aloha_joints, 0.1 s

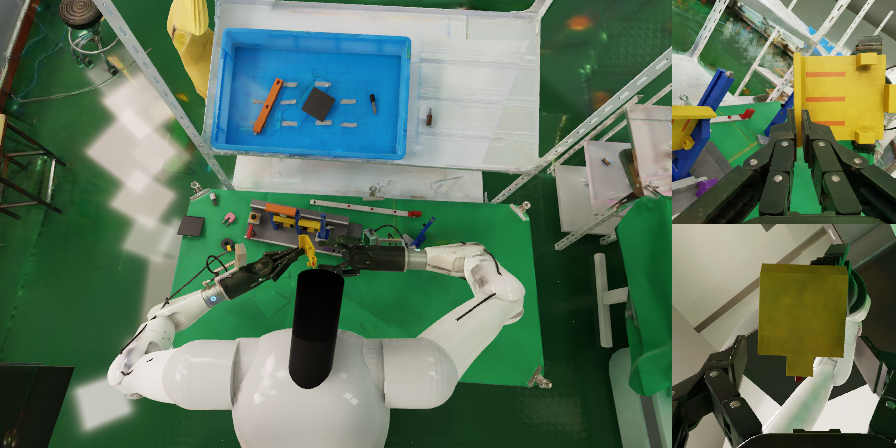R joints 78 -44 -99 48 7 -88 76, 290 -3 262, 5 100 -1, -59 2 -81, 81. L joints -28 43 34 -57 12 78 17, 315 53 217, 45 -89 6, -74 -33 58, 5. Camera 40 -42 1347, 30 -1 -95, -1 -100 1
[-0.496, 0.752, 0.593, -1.001, 0.207, 1.354, 0.289, 0.05, 1.355, -0.768, -1.722, 0.831, 0.128, -1.539, 1.325, 0.85]

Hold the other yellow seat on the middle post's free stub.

[-0.496, 0.752, 0.593, -1.001, 0.207, 1.354, 0.289, 0.00, 1.351, -0.766, -1.723, 0.798, 0.128, -1.573, 1.328, 0.86]
